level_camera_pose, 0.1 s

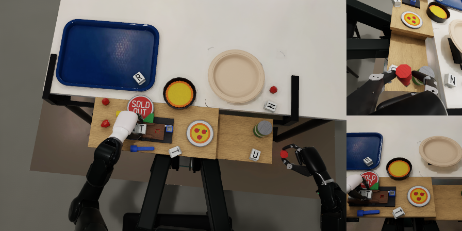R 394 1114 108, -69 68 24, 8 -27 96, 24, tips 0 100 182, 1 140 180, -8 100 123, -30 101 120, -51 110 120. L -129 1188 214, 49 87 -4, 10 -1 99, 35, tips 12 103 185, 12 154 185, 14 106 127, 37 110 123, 59 116 121. Camera 1233, 0 98 22, 100 0 0
R599779277431568524508473596024t500500500i500500500m500500500r500500500l500500500 L468797303549587496510499599035t500500500i500500500m500500500r500500500l500500500

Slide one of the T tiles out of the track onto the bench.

R599779277431568524508474596009t500499500 L469797303549587496510499600024
